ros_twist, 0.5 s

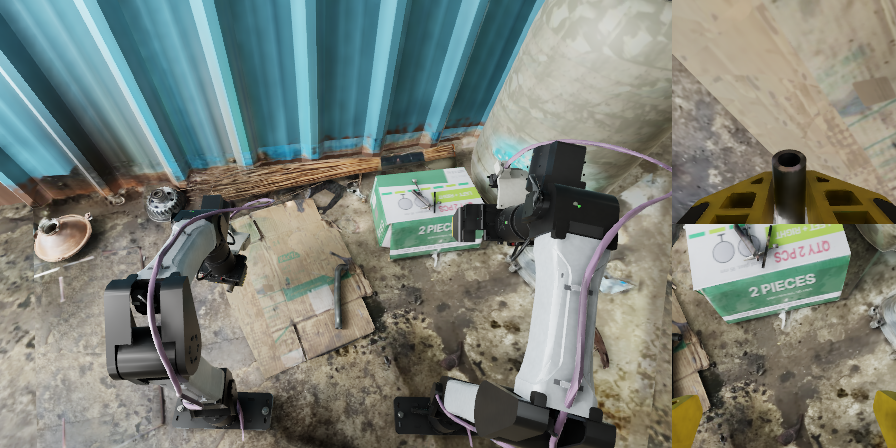R 276 -276 320, 50 -1 -87, 0 -100 1, 94. L 268 249 77, 2 -3 -100, -14 -99 3, 15. Camera -92 15 855, 57 -1 -82, 2 -100 3

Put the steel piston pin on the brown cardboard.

right_twist: {linear: {x: 0.000, y: 0.000, z: 0.000}, angular: {x: 0.00, y: 0.00, z: 0.00}}
right_gripper: {position: 0.094}
left_twist: {linear: {x: -0.001, y: -0.024, z: -0.059}, angular: {x: 0.00, y: 0.00, z: 0.07}}
left_gripper: {position: 0.000}
